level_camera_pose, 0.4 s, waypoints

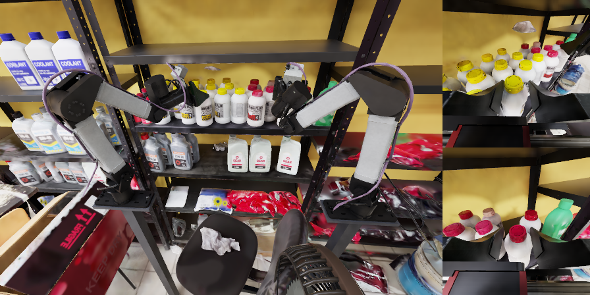R 277 283 765, 46 -20 86, 89 6 -46, 63. L -93 292 798, 75 -16 65, 66 1 -75, 58. Camera 443, -2 59 81, 100 3 0
R569571441546480586589506454063 L477573450575484565566501425058

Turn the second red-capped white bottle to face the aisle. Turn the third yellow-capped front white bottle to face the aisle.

R569572441544481588589501455064 L477572449575484564565501424057
